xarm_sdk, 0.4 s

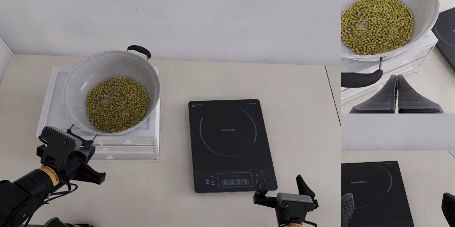R 180 -304 187, 97 -4 -26, -4 -100 1, 99. L 190 203 336, 66 -29 -70, -37 -93 4, 0. Camera 3 2 935, 44 2 -90, 5 -100 0
right.set_servo_cartesian([179.7, -304.4, 186.5, 177.0, -75.0, 0.5])
right.set_gripper_position(850)
left.set_servo_cartesian([189.7, 203.2, 335.7, 177.0, -45.8, -19.6])
left.set_gripper_position(0)

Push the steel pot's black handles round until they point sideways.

left.set_servo_cartesian([215.1, 193.9, 299.1, 175.8, -41.5, -17.7])
